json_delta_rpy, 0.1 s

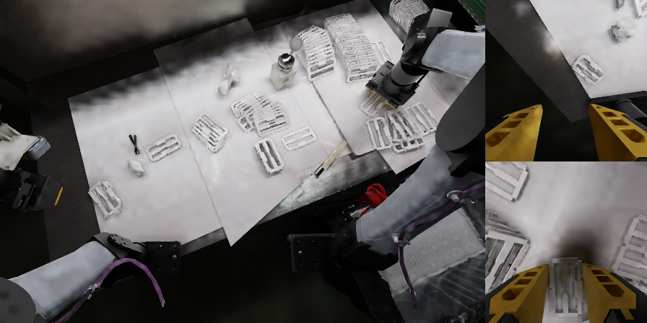R 408 -417 24, 23 -25 -94, -74 -67 0, 43. L 136 389 133, -1 0 -100, -18 -98 0, 60. Camera 55 -13 573, 29 -1 -96, -3 -100 0

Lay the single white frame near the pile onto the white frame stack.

{"right": {"position": {"x": 0.7, "y": 0.1, "z": 12.3}, "grip": 0.41}}
